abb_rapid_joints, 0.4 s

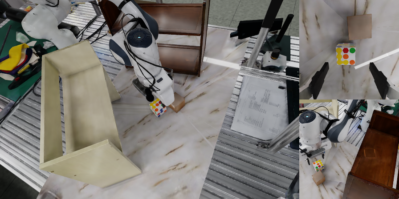R joints 0 23 -11 -115 9 137 -36, 592 -113 119, 0 2 -100, 90 -44 0, 84. Camera 857 -445 771, -38 40 -84, 88 45 -18
MoveAbsJ [-0.5,22.6,-11.0,-115.3,8.6,137.1,-36.3], vmax, fine, tool0;
g_MoveTo 84.3;

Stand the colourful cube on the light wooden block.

MoveAbsJ [1.2,20.9,-12.5,-117.3,7.2,137.1,-34.5], vmax, fine, tool0;
g_MoveTo 85.2;
